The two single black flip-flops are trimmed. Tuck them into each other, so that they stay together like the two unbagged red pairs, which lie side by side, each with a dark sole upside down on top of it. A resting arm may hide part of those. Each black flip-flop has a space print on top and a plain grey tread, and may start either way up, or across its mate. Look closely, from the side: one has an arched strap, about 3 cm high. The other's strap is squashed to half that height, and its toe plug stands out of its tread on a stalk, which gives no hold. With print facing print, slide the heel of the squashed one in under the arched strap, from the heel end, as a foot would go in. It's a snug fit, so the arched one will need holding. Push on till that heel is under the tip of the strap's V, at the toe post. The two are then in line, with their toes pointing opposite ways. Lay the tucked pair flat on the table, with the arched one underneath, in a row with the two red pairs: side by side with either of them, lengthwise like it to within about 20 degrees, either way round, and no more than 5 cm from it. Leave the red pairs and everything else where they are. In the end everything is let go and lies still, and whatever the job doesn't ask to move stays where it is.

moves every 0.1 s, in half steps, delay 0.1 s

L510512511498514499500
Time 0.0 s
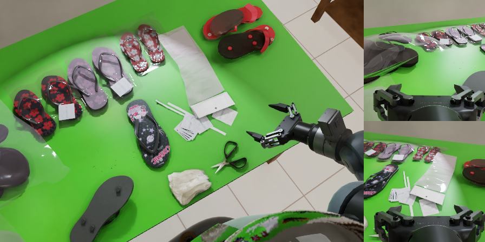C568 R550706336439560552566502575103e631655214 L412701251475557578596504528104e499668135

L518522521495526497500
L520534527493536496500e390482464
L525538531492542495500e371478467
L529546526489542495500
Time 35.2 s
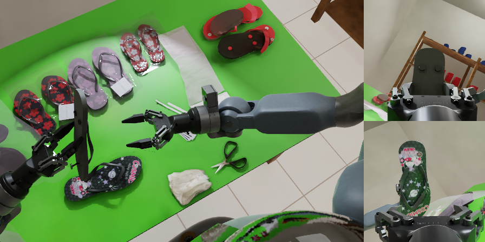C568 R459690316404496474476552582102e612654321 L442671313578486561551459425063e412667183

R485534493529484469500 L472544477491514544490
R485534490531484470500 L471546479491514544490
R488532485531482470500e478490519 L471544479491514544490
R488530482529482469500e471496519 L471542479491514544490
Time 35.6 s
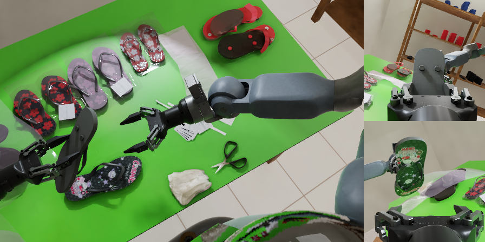C568 R457701316410527466477538590102e608649327 L437682307584518551554471421063e406658185

R485528479528482471500 L472542477491516544490
R486528477528482471500 L475542477491516544490
R491532473529482469500 L476540478492516545490e475452505
R493532470529482469500 L477540476492516545490e476450504
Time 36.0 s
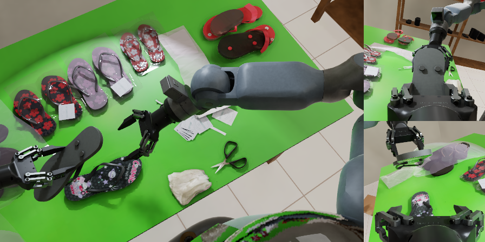C568 R456709313424556466475524594102e600647332 L432693302579549538552482416063e401650187

R493532467529482469500 L475540477492516545490
R497534465529480469500 L477540476492516545490
R497534465529480469500 L480540475491516544490
R497536467529482469500e376370560 L482540476491516544490
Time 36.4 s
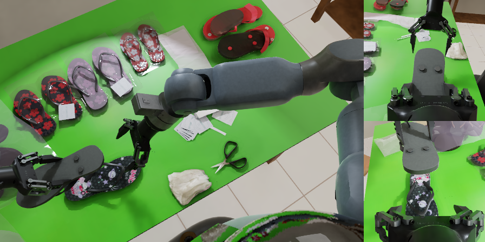C568 R455718308444578472468510594102e583640338 L427703296561575525546493411063e398643188

R500532474528482471500 L482534479494516539490e487466506
R503530485527484472500 L486530481494514534490e488464504
R503524488517490480500e401410505 L484520487495508526490
R504514493513492487500 L494512494497506515490
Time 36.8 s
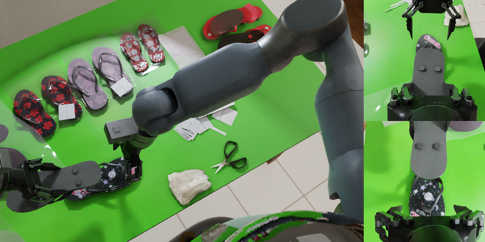C568 R455724303462591482460501592102e562620345 L424710292542589516538498408063e396638189

R506508499507496493500 L494506498500502507490
R503500492e488486500 Le497490501
R502500497 Le497490501
R500498496 L496496502
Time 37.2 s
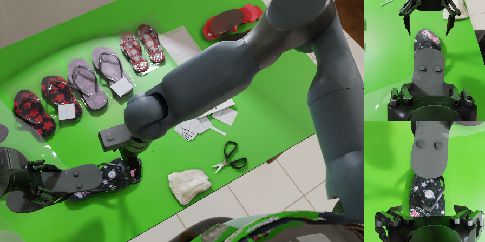C568 R455725304465593485459499591102e555614345 L423711291539591515537499407063e396637190

R502500494 L498496503
R502498494
R502498494
R502500494
R502500494
R502500494
R503500492
R503500492
R502500494
R499516490 L500512500
R498534489 L500522500
R498546489e468500494 L502528497
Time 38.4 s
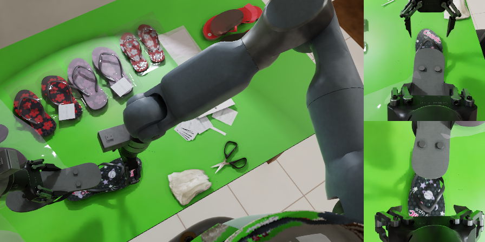C568 R454728303465592485458499591102e553614344 L423712292539591516537500407063e396636190

R498544492e464490493 L501524498
R497534498 L501520498e497488505
R498522499 L499512497e494484506
R499518494e473482494 L497512498
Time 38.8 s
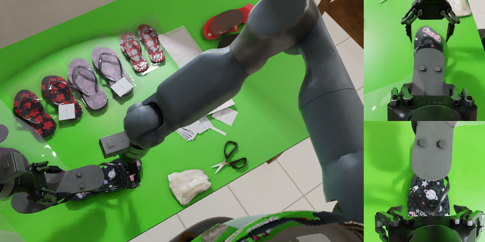C568 R454735302465593485458499591102e547614343 L424716291539591515537499407063e396636190

R497518493e465474492 L497516501
R497516501 L501520498
R500510500 L501514498
R502506497 L501512498
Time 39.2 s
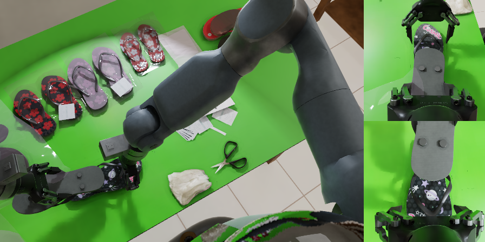C568 R453738302465593485459499591102e543612342 L424719291539591516537500407063e396636190

R502506494e480480494 L500514500e496490507
R500506496e477476492 L501516498e497490508
R500504500 L498512499
L497510501
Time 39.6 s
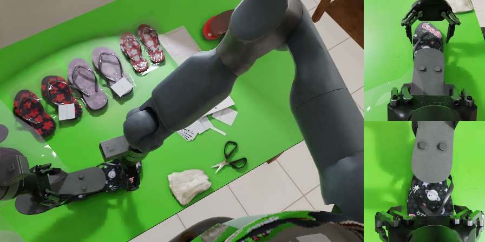C568 R453739302465593485458499591102e541610341 L424721291539591516537500407063e395635191

R500502496500498500460 L498506499
R502502494498498499460 L499504497
R502502494498500499460
R503500495498500499460
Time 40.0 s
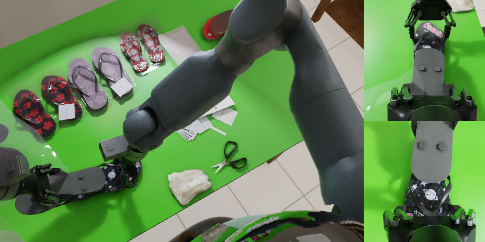C568 R452740302465593485458499591084e540610341 L424721292539591516537500407063e395635191

R503500495500500500460
R503500495500500500460
R503500495
R503500495
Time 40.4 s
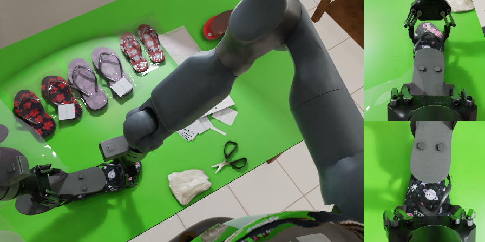C568 R452740302465593486458498591084e540610341 L424722291539591515537500407063e395635191

R504500493
R503500495
R503502495
R503502495
R504500493
R504500493
R503500495
R503500495
R503500495
R504500493
R504500493
R503500495 L507514507501504498490
R503502495 L514528511502506497490
R503502495 L523532512502504494490
R503500495 L523528512502502494490
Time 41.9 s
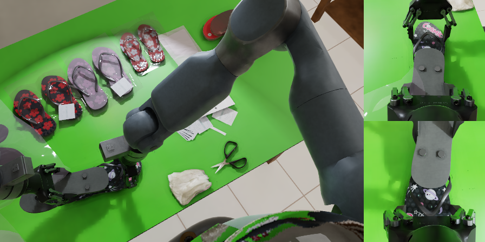C568 R452740302465593486458498591084e540610341 L426726293542590515535500406063e396637193

R502500497 L527520513503500492490
R500500496 L530516512504500491490
R502500494 L530510512503500492490
R502500494 L530504512504500493490
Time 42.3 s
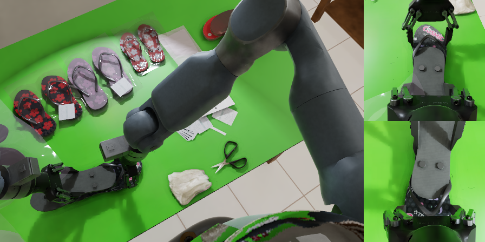C568 R453740302465593486459499591084e540610341 L430729295546587517535500406063e396640194

R502500494 L527502510503500495490
R502500494 L519500507
R502500494 L519498507502502497490
R500500496 L521498509
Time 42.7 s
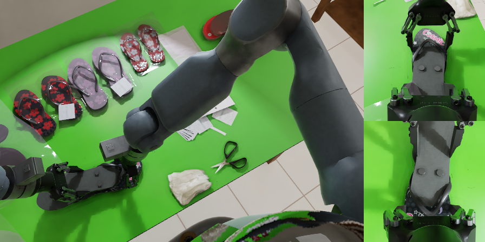C568 R453740302465593486459499591084e540610341 L433730296548586518535500406063e397641195

R500500496 L521498509503502495490
R500500496 L522498510
R500500496 L519500507
R500500496 L516498508502500497490
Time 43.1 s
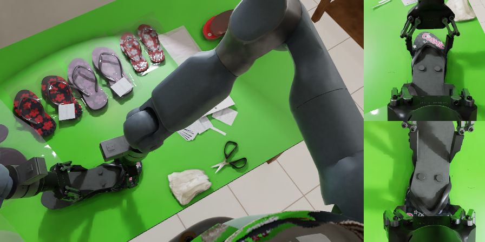C568 R453740302465593486458499591084e540610341 L435731297549585518534500406063e397642195

R500500496 L513496506
R500500496 L508496505
L508496505
L507496504
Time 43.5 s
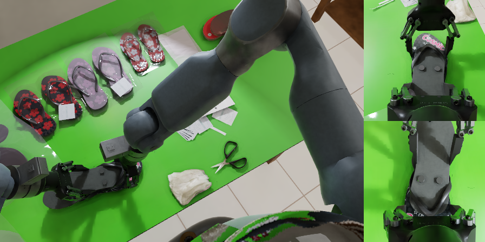C568 R453740302465593485458499591084e540610341 L436731297550585519535500406063e397642195

L507496504
L507496504
L506496506
L506496506
L506496506
L506496506
L506496506
L502496504
L501498503
hold
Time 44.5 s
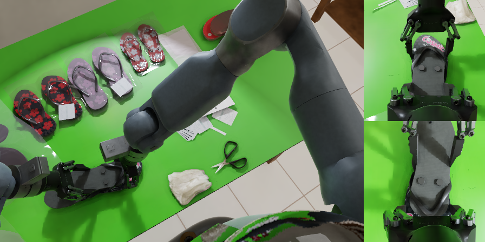C568 R453740302465593485458499591084e540610341 L437731297550584519534500406063e397642196

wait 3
L499498502500500500527
L499498502500500500527
L497494501500500500522
R499502509 L496492495497500501507
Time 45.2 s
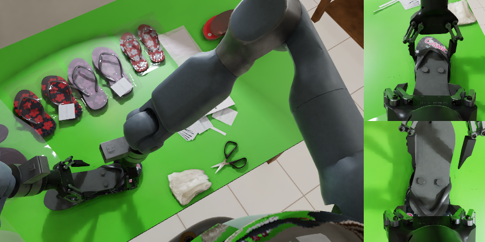C568 R453740300465592484458500591084e540610341 L437730298551584519534501406088e397642195

R499500509e491486496 L494468491
R499500509e489484495 L493446486
R500500512 L499440461503490499515
R499500513 L513446435506480499515
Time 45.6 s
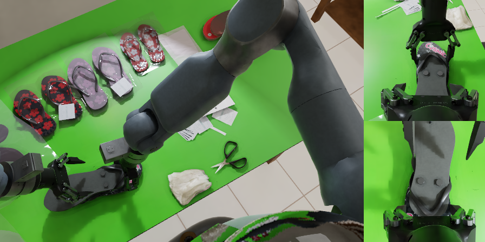C568 R453740300465592484458500591084e539609341 L436722297550584521536501407090e397638191

R510478518 L531464404505474496511
R520458527 L546474392508470495500
R533442541 L545486393505472496500
R543440547 L546484406503476495500
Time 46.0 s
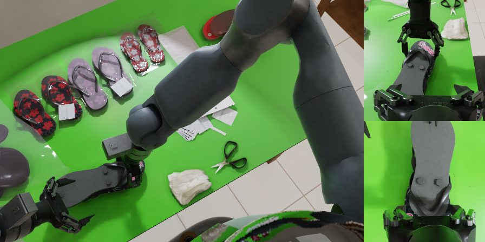C568 R457733303466593484458500591084e545603342 L440713278544581539559507419103e402624164

R560460558 L536490430502484497500
R570478564502498501490e571454505 L526496448499490497500
R589492576e583464504 L516500472
R596494588 L507504485
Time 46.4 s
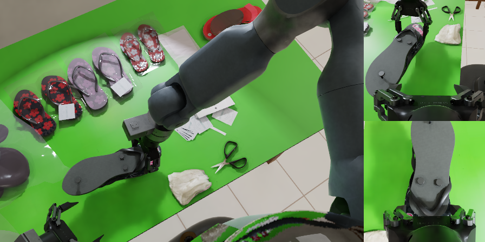C568 R472728314466592483456501590084e560595343 L445711268542579545566508426103e407613153

R601498591 L503504492
R598496587 L503504492
R599496590502500501490e610500488 L503504492
R600496593e612510484 L500506493
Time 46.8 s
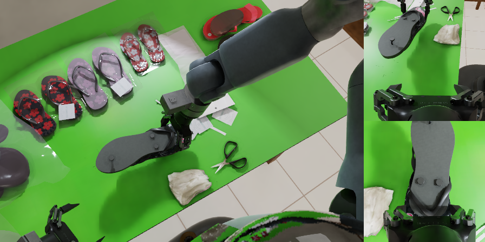C568 R494728329467592481454501589084e579591341 L445711268542579545566508425103e407612152

R597498596 L500506493
R597498593 L500506493
R600496596504502500490 L500506493
R602496597e583518470 L500506493
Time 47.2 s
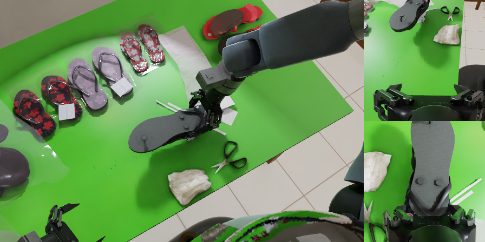C568 R512728343466592481454501589084e596593338 L445711268542579545566507425103e407612152

R601496598e582528469 L500504493
R599498597503502502490 L499502494
R600498596
R606498597
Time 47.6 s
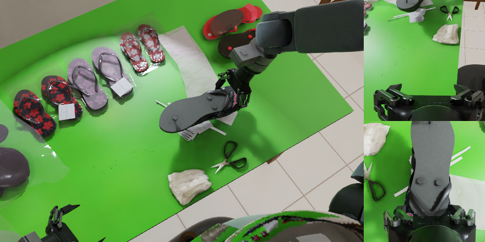C568 R536728361466592480452501588084e611597332 L446711268542579544566507425103e407612152

R608498598e538528482
R608498598506502499490e533534486
R606500597
R607498595
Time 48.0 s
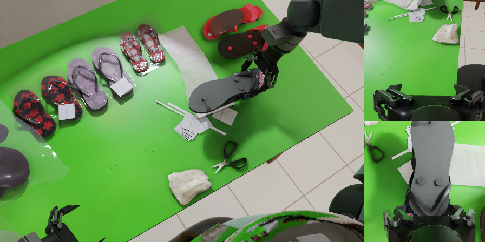C568 R557728377466592481451500587084e615602330 L445711268542579544566507425103e407612152

R612498596
R611498598504502498490e483542515
R606512594e471560522
R603528591
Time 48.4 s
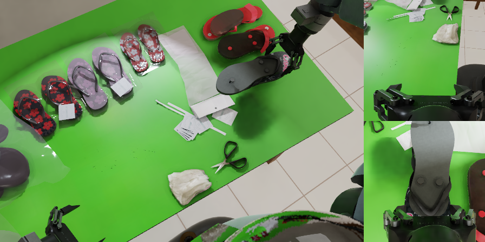C568 R575729391466592480450500587084e613608332 L445711268542579544566507425103e407612152

R570544557
R536552533505504496490
R510536514
R507520512e496530500
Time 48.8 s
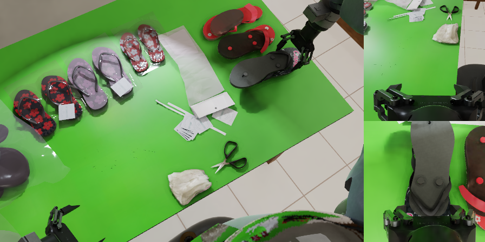C568 R585739398467592480451501587084e606620337 L445711268542579544566507425103e407612152

R506504513e502518497
R503500509
R506498509
R506496509
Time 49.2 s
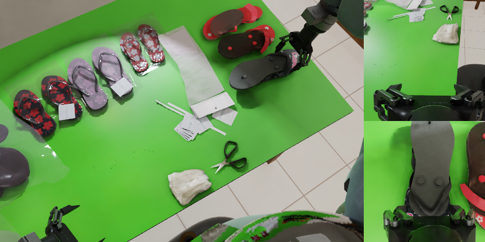C568 R585740399466592481451500587084e605622336 L445711268542579544566507425103e407612152

R506496509
R506496509
R506496509
R506496509
R505496508
R504498505
R502498504
hold
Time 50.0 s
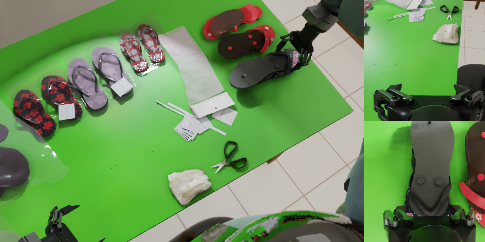C568 R585740400466592482452499588084e605622336 L445711268542579544566507425103e407612152

hold
hold
hold
R500500500500500500514
R500500500500500500514
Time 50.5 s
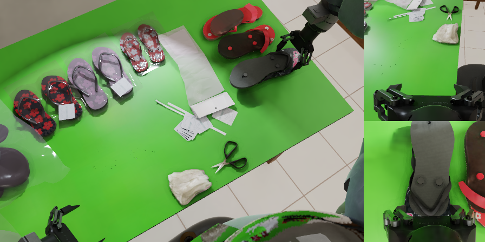C568 R586739400466593482452499588085e605622336 L445711268542579544566507425103e407612152

R502496501500500500511
R502494501
R505472503
R508450505
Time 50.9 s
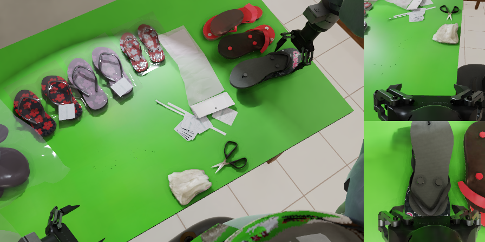C568 R586737400467593482452500588096e607620336 L445711268542579544566507425103e407612152

R511428509
R512420508e535472482
R507424507e534478481
R498432506
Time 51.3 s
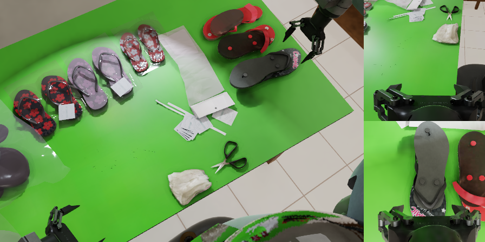C568 R590722402467593482452500588096e612614333 L445711268542579544566507425103e407612152

R496450502499498502507
R496464502500498500507
R497482501500500500505
R497494498
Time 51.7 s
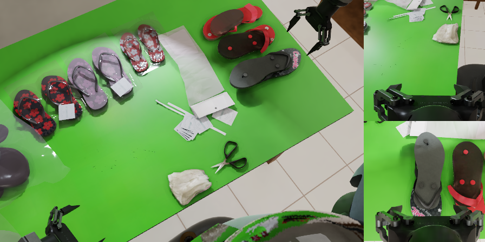C568 R590714403467593482452499588102e615611332 L445711268542579544566507425103e407612152

hold
hold
hold
hold
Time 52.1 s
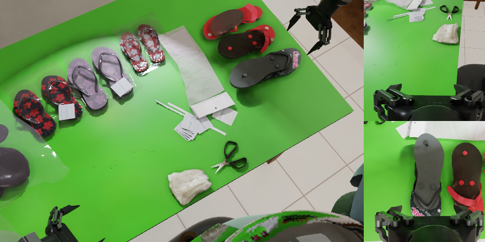C568 R589714402467593482452500588102e615611332 L445711268542579544566507425103e407612152

hold
hold
hold
hold
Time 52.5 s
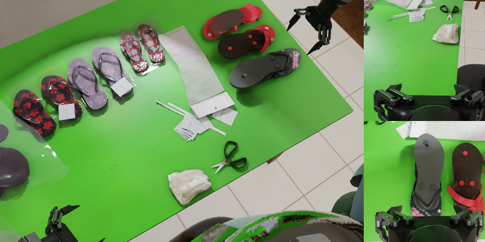C568 R589714402467592482452500588102e615611332 L445711267542579544566507425103e407612152

hold
hold
hold
hold
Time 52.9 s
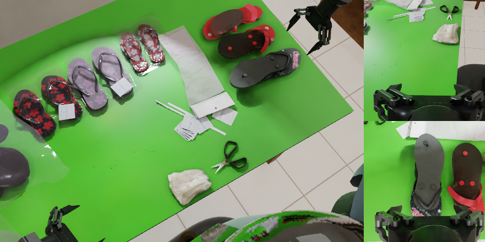C568 R589714402467592482452500588102e615611332 L445711267542579544566507425103e407612152

done
